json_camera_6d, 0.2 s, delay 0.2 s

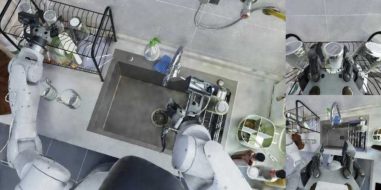R 112 29 743, -3 -44 90, 93 31 19, 62. L -364 -319 990, 29 -91 29, 96 28 -7, 60. Camera 1173, 0 -27 -96
{"right": {"position": [0.112, 0.029, 0.743], "rotation": [0.364, -0.842, -0.399, 0.931, 0.314, 0.188], "gripper": 0.062}, "left": {"position": [-0.364, -0.319, 0.990], "rotation": [0.015, -0.299, -0.954, 0.957, 0.280, -0.072], "gripper": 0.060}}

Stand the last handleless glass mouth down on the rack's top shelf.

{"right": {"position": [0.112, 0.029, 0.743], "rotation": [0.365, -0.841, -0.399, 0.931, 0.314, 0.189], "gripper": 0.062}, "left": {"position": [-0.364, -0.316, 0.998], "rotation": [0.016, -0.301, -0.954, 0.957, 0.281, -0.073], "gripper": 0.020}}
